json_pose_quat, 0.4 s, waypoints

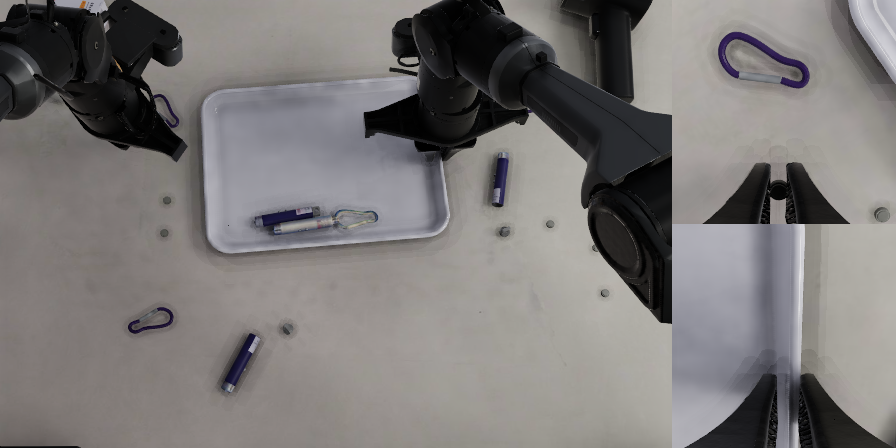R 370 -109 27, -2 -1 -100, 10 -100 1, 10. L 376 215 45, 11 -8 -99, -55 -84 1, 7. Camera -6 11 856, 33 -1 -94, 1 -100 1
{"right": {"position": [0.370, -0.109, 0.027], "rotation": [0.005, 0.999, 0.048, -0.009], "gripper": 0.010}, "left": {"position": [0.376, 0.215, 0.045], "rotation": [0.024, 0.956, -0.285, 0.065], "gripper": 0.007}}

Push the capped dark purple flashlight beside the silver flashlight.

{"right": {"position": [0.382, -0.123, 0.025], "rotation": [0.005, 1.000, -0.006, -0.011], "gripper": 0.004}, "left": {"position": [0.376, 0.215, 0.044], "gripper": 0.002}}
